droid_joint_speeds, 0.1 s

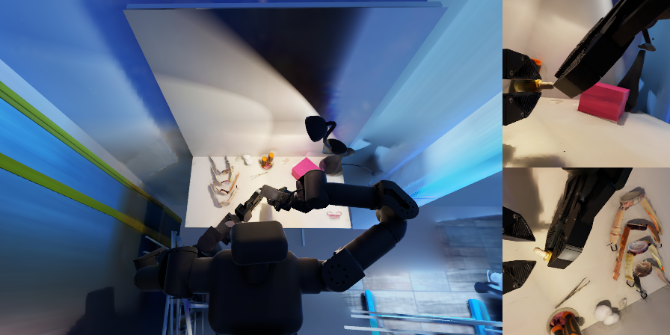R joints -94 -57 87 -142 -106 64 -32, 333 -72 93, 36 35 -86, 91 -34 24, 23. L joints -2 46 -60 -135 -59 31 0, 362 -33 73, 78 -62 -10, -21 -11 -97, 15. Camera -9 1 1198, 40 1 -92, 1 -100 -1

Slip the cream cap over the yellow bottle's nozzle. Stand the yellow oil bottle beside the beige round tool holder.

[0.42, -0.71, 0.17, -0.92, 2.14, -0.28, 0.75, 0.76, 0.00, -0.02, -0.01, 0.00, -0.01, 0.00, 0.00, 1.00]
